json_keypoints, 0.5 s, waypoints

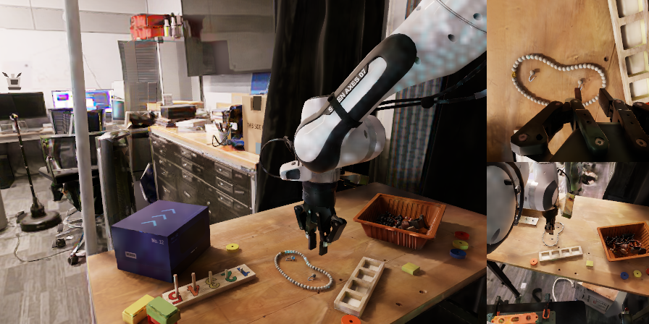R 505 -110 82, -1 0 -100, -99 13 1, 25. Camera 128 478 466, 70 -67 -25, -69 -72 -3
{"arm": {"points": [505.8, -109.0, 201.9, 527.0, -112.5, 81.7, 482.2, -106.6, 82.1]}}

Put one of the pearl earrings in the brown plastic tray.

{"arm": {"points": [509.1, -106.8, 135.1, 531.3, -110.4, 15.0, 486.3, -104.4, 15.1]}}
